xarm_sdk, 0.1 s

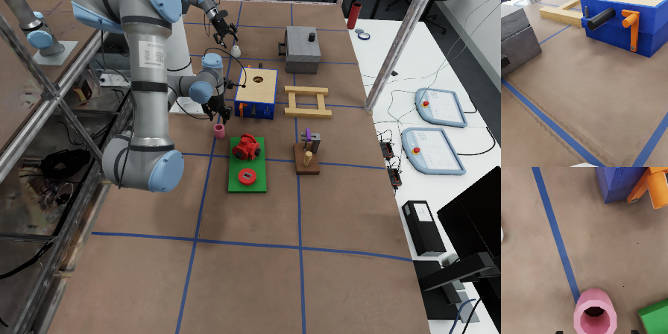R 224 -266 99, 0 0 -100, 95 -30 0, 63. L 217 416 77, 58 -45 -68, -73 -66 -18, 87. Camera 421 -1147 986, -3 58 -82, 100 6 1
right.set_servo_cartesian([224.4, -265.7, 99.1, -179.9, 0.0, 72.4])
right.set_gripper_position(613)
left.set_servo_cartesian([217.0, 415.8, 76.5, -165.3, -45.4, -58.3])
left.set_gripper_position(849)

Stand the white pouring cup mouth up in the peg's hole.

right.set_servo_cartesian([224.5, -265.5, 99.1, -179.9, 0.0, 72.4])
right.set_gripper_position(614)
left.set_servo_cartesian([201.5, 457.7, 52.3, -180.2, -52.1, -37.6])
left.set_gripper_position(850)
